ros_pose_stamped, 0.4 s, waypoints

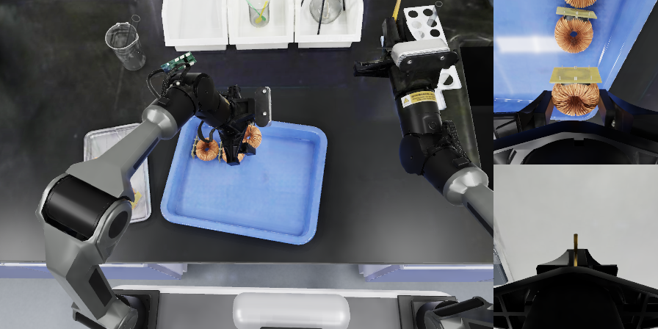R 453 -197 319, 99 12 8, -12 99 3, 4. L 358 56 106, 7 -37 -93, 100 2 6, 53. Camera 2 4 856, 36 7 -93, 2 -100 -7
right_pose: {position: {x: 0.4532, y: -0.1967, z: 0.3187}, orientation: {x: -0.033, y: 0.677, z: 0.055, w: 0.733}}
right_gripper: {position: 0.0037}
left_pose: {position: {x: 0.3581, y: 0.0560, z: 0.1064}, orientation: {x: 0.692, y: 0.696, z: -0.110, w: 0.157}}
left_gripper: {position: 0.0526}

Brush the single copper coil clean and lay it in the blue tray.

right_pose: {position: {x: 0.4533, y: -0.1964, z: 0.3178}, orientation: {x: -0.034, y: 0.678, z: 0.054, w: 0.732}}
right_gripper: {position: 0.0000}
left_pose: {position: {x: 0.3481, y: 0.0396, z: 0.0583}, orientation: {x: 0.755, y: 0.648, z: -0.079, w: 0.071}}
left_gripper: {position: 0.0121}
